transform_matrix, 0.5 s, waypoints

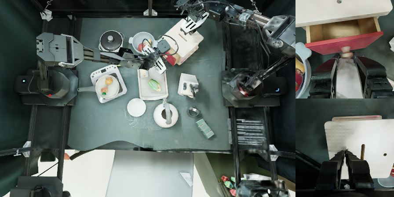R 254 -201 123, 2 3 -100, -66 75 1, 0. L 146 -73 58, 41 -55 -73, -79 -61 1, 23. Camera -230 1 946, 18 1 -98, 1 -100 -1
right matrix: -0.747 -0.665 0.025 0.254 -0.664 0.747 0.029 -0.201 -0.038 0.005 -0.999 0.123; gripper: 0.000
left matrix: 0.449 -0.794 0.410 0.146 -0.574 -0.608 -0.548 -0.073 0.685 0.011 -0.729 0.058; gripper: 0.023

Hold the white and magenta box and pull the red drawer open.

right matrix: -0.742 -0.671 0.006 0.248 -0.671 0.742 0.012 -0.203 -0.012 0.005 -1.000 0.112
left matrix: 0.448 -0.795 0.410 0.119 -0.580 -0.607 -0.544 -0.043 0.681 0.006 -0.733 0.057; gripper: 0.000
